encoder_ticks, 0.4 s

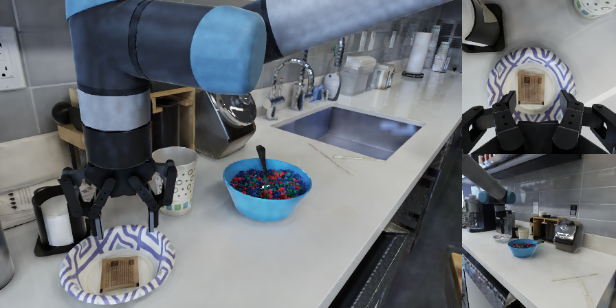R joints -173 -67 90 -116 -93 53, 618 203 84, 5 -4 -100, -72 -69 -1, 57. Camera 347 470 356, 37 -84 -40, -90 -43 6
83,1288,3073,727,994,2654,57

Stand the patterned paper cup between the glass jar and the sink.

85,1155,3343,280,751,2452,85
